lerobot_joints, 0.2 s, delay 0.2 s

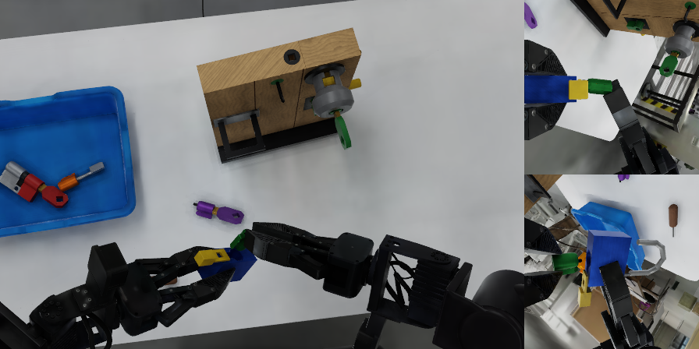R joints -45 -53 98 -110 82 15 -7, 347 32 262, 42 87 -26, -43 44 79, 20. L joints -11 65 -56 -108 51 0 -24, 314 90 219, 25 -86 -45, -86 -41 31, 28. Camera 233 38 1178, 22 -2 -98, -11 -99 0
{"right_j1.pos": -44.8, "right_j2.pos": -53.5, "right_j3.pos": 98.2, "right_j4.pos": -110.4, "right_j5.pos": 82.3, "right_j6.pos": 15.3, "right_j7.pos": -6.8, "right_grip.pos": 19, "left_j1.pos": -11.1, "left_j2.pos": 65.2, "left_j3.pos": -55.8, "left_j4.pos": -108.2, "left_j5.pos": 50.7, "left_j6.pos": 0.0, "left_j7.pos": -24.4, "left_grip.pos": 27}

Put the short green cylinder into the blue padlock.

{"right_j1.pos": -44.9, "right_j2.pos": -53.5, "right_j3.pos": 98.0, "right_j4.pos": -110.1, "right_j5.pos": 79.6, "right_j6.pos": 14.0, "right_j7.pos": -7.9, "right_grip.pos": 0, "left_j1.pos": -11.2, "left_j2.pos": 65.2, "left_j3.pos": -55.8, "left_j4.pos": -108.2, "left_j5.pos": 50.7, "left_j6.pos": 0.0, "left_j7.pos": -24.4, "left_grip.pos": 0}
